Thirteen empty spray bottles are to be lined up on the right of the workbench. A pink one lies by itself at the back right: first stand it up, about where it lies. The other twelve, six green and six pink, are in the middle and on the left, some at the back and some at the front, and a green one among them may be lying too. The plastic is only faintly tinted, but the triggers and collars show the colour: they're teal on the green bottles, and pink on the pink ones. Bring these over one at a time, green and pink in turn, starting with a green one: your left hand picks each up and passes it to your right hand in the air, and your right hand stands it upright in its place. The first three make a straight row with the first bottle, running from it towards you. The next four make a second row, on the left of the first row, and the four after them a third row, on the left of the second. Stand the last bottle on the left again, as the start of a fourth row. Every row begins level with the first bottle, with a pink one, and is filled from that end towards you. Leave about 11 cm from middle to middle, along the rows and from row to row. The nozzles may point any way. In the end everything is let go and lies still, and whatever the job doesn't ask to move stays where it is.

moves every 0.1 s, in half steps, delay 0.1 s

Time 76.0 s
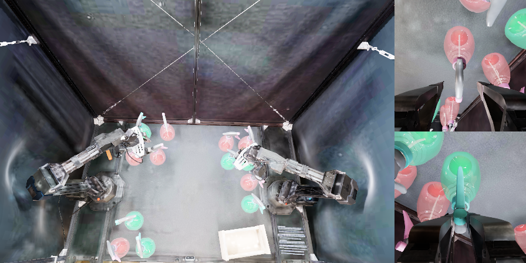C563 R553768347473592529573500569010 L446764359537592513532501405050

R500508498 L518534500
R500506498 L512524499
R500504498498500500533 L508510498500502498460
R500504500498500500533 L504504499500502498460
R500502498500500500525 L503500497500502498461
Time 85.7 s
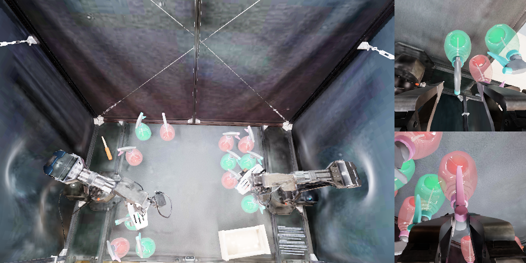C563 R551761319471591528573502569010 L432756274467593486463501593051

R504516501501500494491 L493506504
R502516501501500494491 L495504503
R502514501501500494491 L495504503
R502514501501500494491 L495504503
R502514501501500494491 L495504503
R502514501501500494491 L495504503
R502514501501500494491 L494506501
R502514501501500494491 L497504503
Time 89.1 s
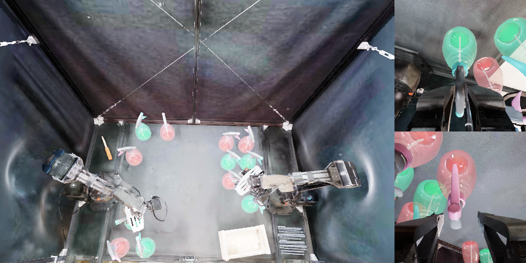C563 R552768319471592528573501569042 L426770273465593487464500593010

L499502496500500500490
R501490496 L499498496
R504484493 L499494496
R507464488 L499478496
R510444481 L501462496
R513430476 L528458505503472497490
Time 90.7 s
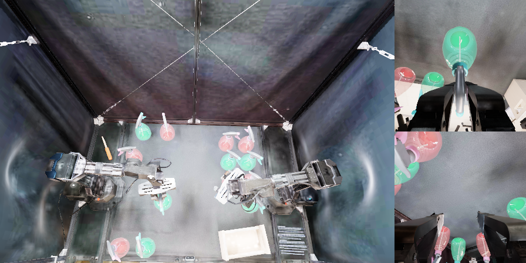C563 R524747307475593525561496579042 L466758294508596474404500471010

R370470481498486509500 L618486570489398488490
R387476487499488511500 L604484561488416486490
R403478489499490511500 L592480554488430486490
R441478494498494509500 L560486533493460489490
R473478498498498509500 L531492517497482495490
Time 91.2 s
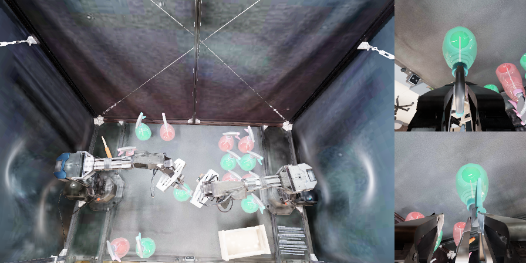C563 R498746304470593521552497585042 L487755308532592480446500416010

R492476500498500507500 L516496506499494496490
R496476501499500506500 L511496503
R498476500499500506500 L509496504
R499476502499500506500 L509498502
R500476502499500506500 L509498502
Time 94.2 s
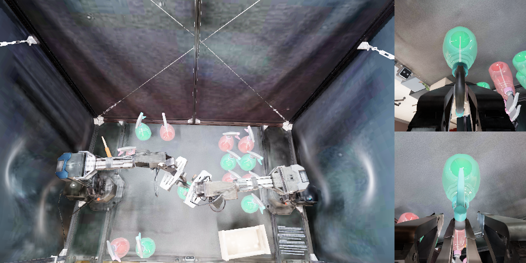C563 R493754305471593521553497585042 L489755309534592480448501415010

R496506507
R499496504499502504460
R501492504499502504460
R503488503501502504473
R503486503501502504490
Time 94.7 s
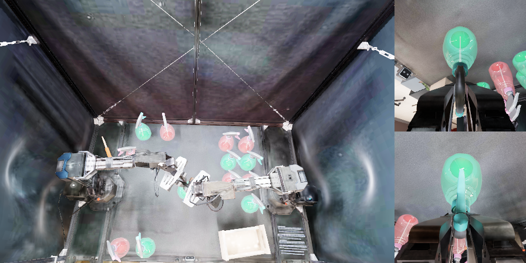C563 R493756306471593521553497585010 L489755309534592480448501415010

R503486503499502502491
R502486501499502502491
R503484503 L500500498500500500525
R503484503 L500500500500500500525
R503484503 L500500500500500500519
R502484501
R502482501
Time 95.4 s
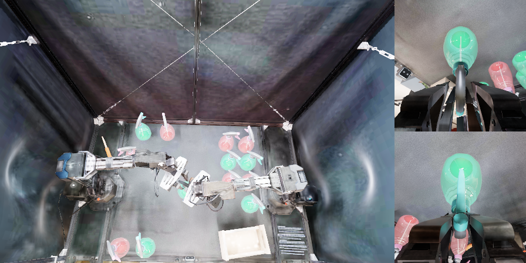C563 R493756306472593521553497585010 L489755309534592480448501414032

R502482501
R502484501
R502484501 L496492501500500502519
R500484502 L493486504500500502519
R517488492500504502491 L487468507500500500511
R534494481500506500491 L482454511
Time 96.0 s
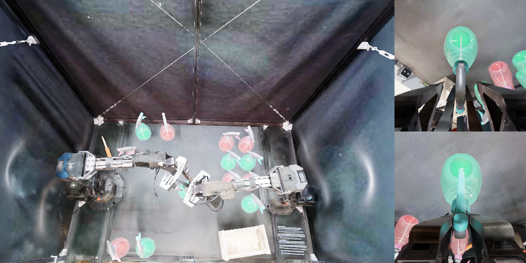C563 R493757306472594522554497584010 L488753309534592480448501415050

R551494475500510500491 L475436516
R560486467499512502491 L471424517
R566482467499516504491 L450438531496496501500
R571484470501518504491 L429456544493494506500
R575486471501520504491 L406478562489488507500
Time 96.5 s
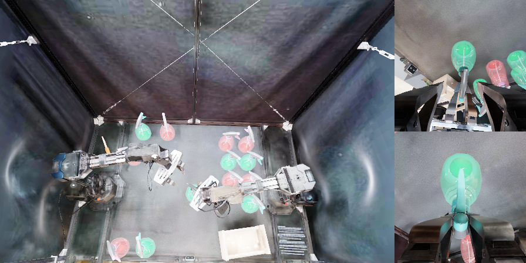C563 R505759301477594524564496577010 L481741315533592479450498413050

R576488473501520506491 L389496569486486510500
R578492475501520506491 L376510572486480510500
R579492476501520506491 L370520573485476508500
R579494476501518506491 L365526572489470505500
R579494478502516508491 L365532570492466502500
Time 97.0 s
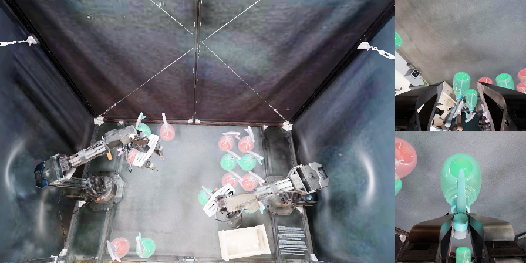C563 R521759296480594529576497565010 L455741332534591477465489407050

R579498478502516508491 L364536569498460500500
R577500479499514506491 L366542566500456500500
R574502482499514506491 L369544561506450501500
R572506484499514506491 L372546558509448502500
R569510487501512504491 L382548550511448503500
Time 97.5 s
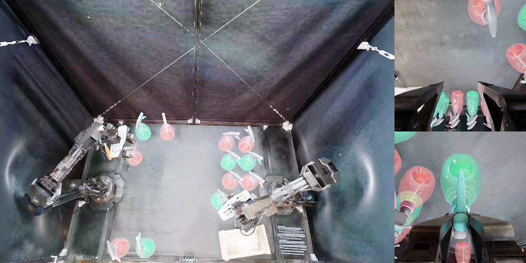C563 R536760292480593531584500555010 L428746346540591492495493400050

R565512488501510504491 L390550546512450505500
R556514492500508502491 L405552534505454505500
R547516497502506500491 L417552525501460506500
R529510499 L451538510497476505500
R514504499 L478526501497490503500
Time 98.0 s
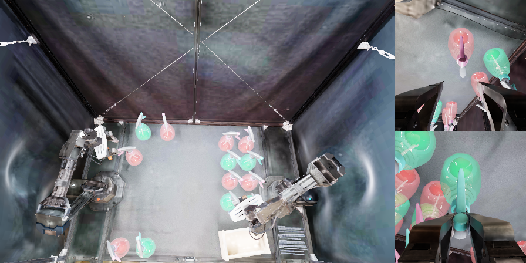C563 R548764291482592534588500548010 L405754355537592516533503406050

R506498499 L495518497
R504498499 L498516499
R501498498 L500514498494502501500
L499514496494502501500
L499514496494502501500
L499514496494502501500
L499514496494502501500
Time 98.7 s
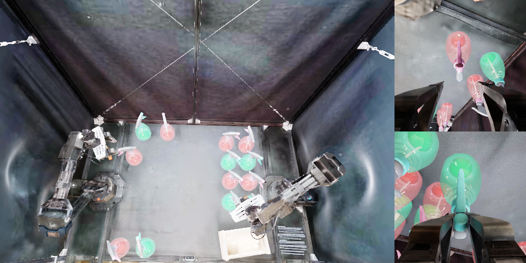C563 R549764291482592534588500548010 L405755355537592516534503406050

L499514496494502501500
L499514496494502501500
L499514496494502501500
L499514496494502501500
L499514496494502501500
L499514496494502501500
L500512498
L500510498
L500506500
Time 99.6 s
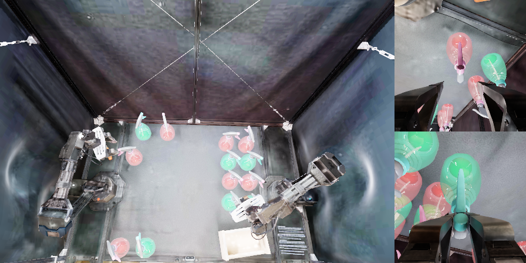C563 R549764291481592534588500548010 L405756355537592515533502406050

L500504500
L500504500
L500504500
L500504500
L500504500
L500504500
hold
R500510500 L504516501
R500522498 L509530504
R500530498 L516540504
R500536498 L520546505
R500530498 L520546505
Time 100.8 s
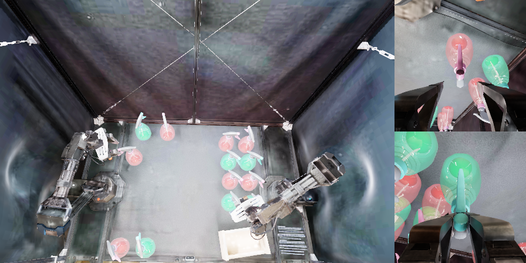C563 R549767291481592534588501547010 L407761355536592514533502405050

R500522498 L520542505
R500514500 L514532505
R502508500 L509524502
R502504500500500498533 L504512501498498500460
R500504498500500498533 L504506499498498500460
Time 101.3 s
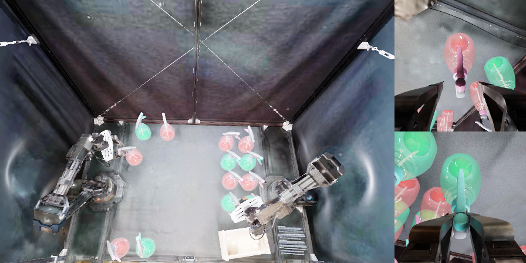C563 R549770290481592534588501548013 L410768356537592514532502405044

R500502498500500498525 L504502499498498500461
R500504500500500498506 L502502500500498500480
L502500500500500500490
L502500500500500498490
L502500500500500498490
R501496498 L502498500
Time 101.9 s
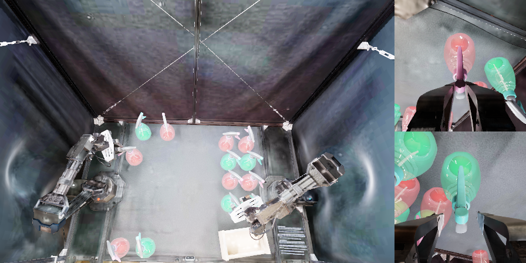C563 R549770290481592534588500548041 L410768356537592514533501406010

R501486494 L500494500
R505466486 L500478500
R505448478 L500462502
R507434471 L521454493500512500490
R509426471 L541458482498522500490
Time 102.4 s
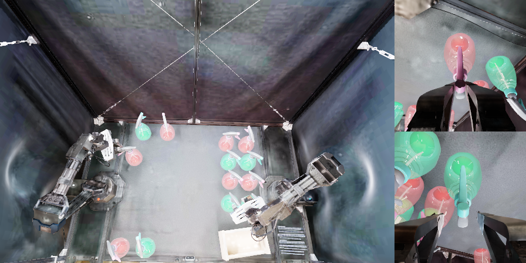C563 R551765289483592535588498547041 L410765356537592512532500405010

R481428480500496500500 L568462465496538501490
R453434493503494497500 L582468455494546499490
R416446510502492493500 L592470446494550499490
R393454524502492491500 L597472441496552499490
R372462534501488494500 L603474433496550499490
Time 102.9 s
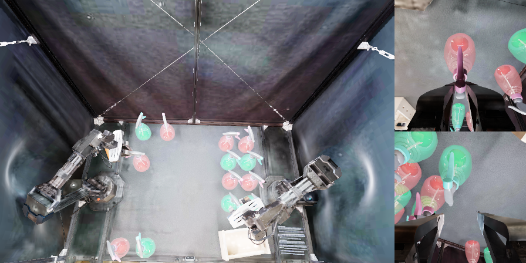C563 R540752287485592536585493553041 L427759346537593495498496400010

R363466538499484494500 L606476428498550499490
R356470542495478497500 L607476426500546498490
R351472547494476499500 L609478424501542498490
R351474549491472506500 L605480423505536497490
R353474549490470511500 L603478423507530494490
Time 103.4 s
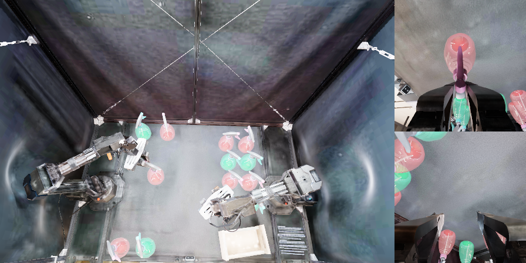C563 R509748297484594531573490568041 L450757329531593481464494407010

R361476547493468514500 L597476427506526492490
R369474547494468516500 L594476429506522490490
R390476539496472516500 L580476439506516490490
R406478538496476517500 L569476446505512488490
R444478522497486513500 L543480467504506491490
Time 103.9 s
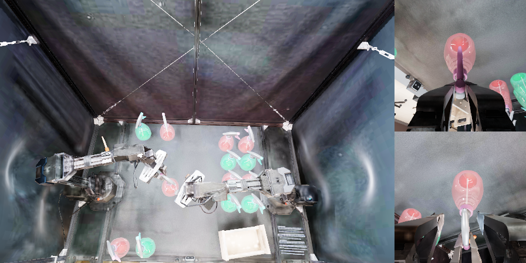C563 R485748305473593523556496583041 L467755316531593480450498414010

R474478513498494509500 L523482484502502493490
R493476504499498506500 L510482498
R498478500499498506500 L506482501501498494490
R498478500499500506500 L504484499
R498478500499500506500 L504484499
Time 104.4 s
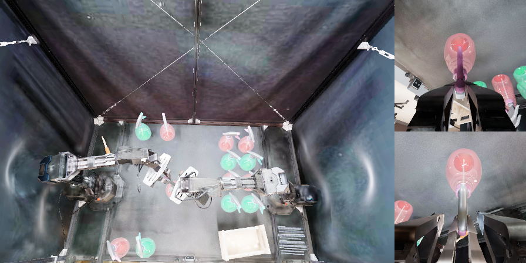C563 R479748308469593521553498585041 L471755313532593480448500415010

R500478502 L504484499
R500478502 L503484497
R500478502 L501484498
R500478500 L502484500
R500478502 L502484500
R500478500 L502484500
R500478500 L501484498
R500478502 L501484498
R500478502 L502484500
R500478502 L502484500
R500478500 L502484500
R500478500 L503484497
R500478502 L501484498
R500478502 L502484500
R500478502 L502488500
R500478502 L501488498
R500478502 L502488500
R500478502 L502488500
R500478502 L502488500
R497492503 L502488500
R491506506501502504500 L502488500
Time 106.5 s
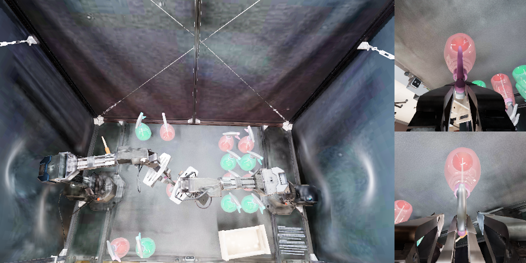C563 R479748308469593521553498585041 L471754313533592480448500414010

R488526509 L502490500
R487542514502504501500 L502492500
R487548515 L500496498
R488544517
R492530516
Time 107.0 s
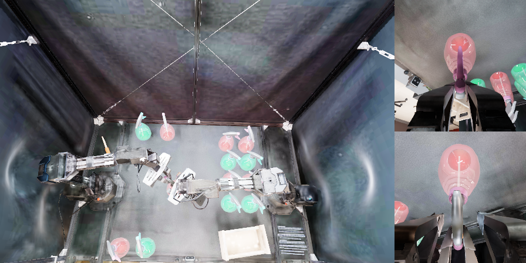C563 R476755308467592522553499585041 L471753313534592480449501414010

R493520514
R499508513500502500460
R502502508500502500460
R502498508500502500473
R502496508500502502488
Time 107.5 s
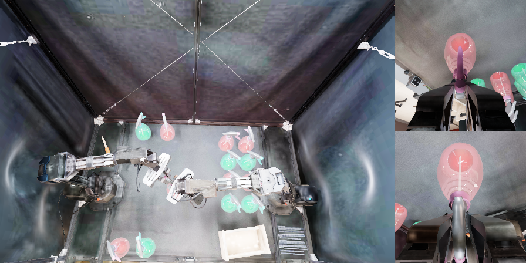C563 R475759310468592522553498585012 L471753313534592480449501414010

R503496505500502502489
R503496505500502500489
R503496503 L502500500500500500524
R503496505 L502500500500500500524
R503494503 L502498500500500500519
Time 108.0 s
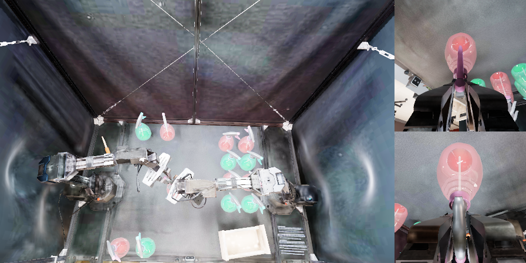C563 R475759310468592523554498584012 L471753313534592480449501414029

R501492504
R501490504
R501490504
R501490504
R501490504 L497496503500500502519
R501490504 L493490504500500502519
